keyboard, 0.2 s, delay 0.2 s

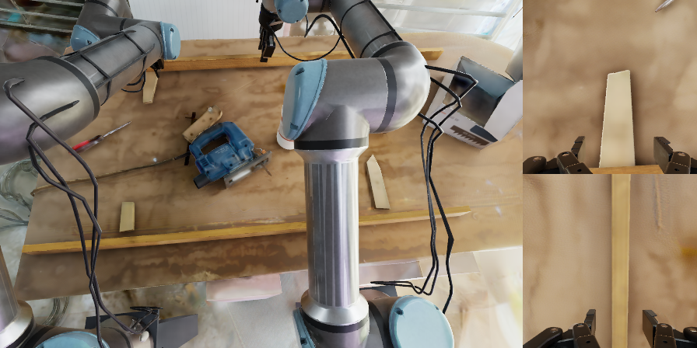R 38 708 764, -15 99 -2, 11 0 -99, 53. L -337 719 664, -1 100 10, -100 -1 -7, 73. Camera 768, 4 91 41, 100 -5 0

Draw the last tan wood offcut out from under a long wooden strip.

R> f2 w1 L> f5
